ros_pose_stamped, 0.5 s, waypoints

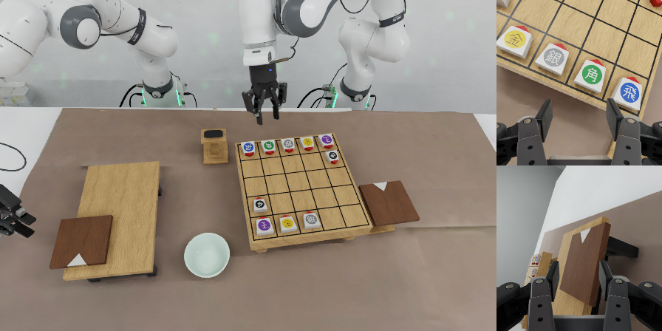R 728 -554 179, 40 87 -30, 27 -42 -87, 45. L 385 16 190, 46 14 -88, 51 -85 13, 57. Camera 1052 -54 873, -59 1 -81, 0 100 2
right_pose: {position: {x: 0.7285, y: -0.5536, z: 0.1788}, orientation: {x: -0.805, y: 0.001, z: -0.249, w: 0.538}}
right_gripper: {position: 0.0446}
left_pose: {position: {x: 0.3848, y: 0.0164, z: 0.1897}, orientation: {x: -0.929, y: -0.273, z: -0.248, w: 0.004}}
left_gripper: {position: 0.0575}

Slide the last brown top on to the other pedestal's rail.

right_pose: {position: {x: 0.7313, y: -0.5696, z: 0.1451}, orientation: {x: -0.707, y: 0.147, z: -0.176, w: 0.669}}
right_gripper: {position: 0.0438}
left_pose: {position: {x: 0.3383, y: -0.0774, z: 0.1840}, orientation: {x: -0.893, y: -0.153, z: -0.423, w: 0.018}}
left_gripper: {position: 0.0579}
